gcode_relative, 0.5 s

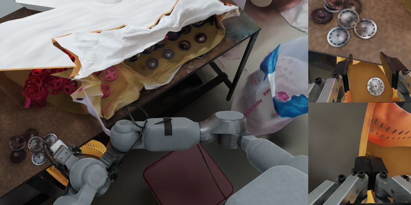R 397 255 -70, -13 57 -81, 89 42 16, 3. L 533 295 88, 61 20 -77, 33 -94 1, 39. Camera 115 174 1124, 36 -23 -91, -53 -85 0

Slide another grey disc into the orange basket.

T1 G91 G1 X-0.9 Y2.9 Z0.1 A0.0 B0.0 C0.0 S0.0
T2 G91 G1 X24.6 Y35.9 Z-8.0 A-0.8 B2.0 C6.7 S37.5
